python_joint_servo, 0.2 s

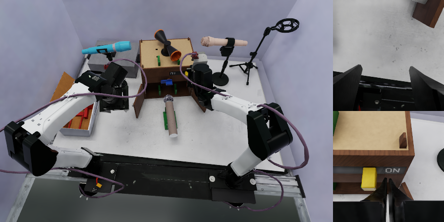R joints 31 92 57 17 21 6, 439 -108 195, 94 16 -29, 17 -99 1, 0. L joints -26 71 66 -63 -14 -33, 230 214 175, 42 6 -90, 14 -99 1, 63. Camera -188 -13 849, 53 2 -85, 7 -100 2
right.servo_j([0.536, 1.614, 1.003, 0.299, 0.361, 0.101])
right.gripper.move(0.000)
left.servo_j([-0.462, 1.237, 1.156, -1.107, -0.239, -0.567])
left.gripper.move(0.063)

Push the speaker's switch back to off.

right.servo_j([0.609, 1.639, 1.047, 0.288, 0.384, 0.119])
left.gripper.move(0.064)
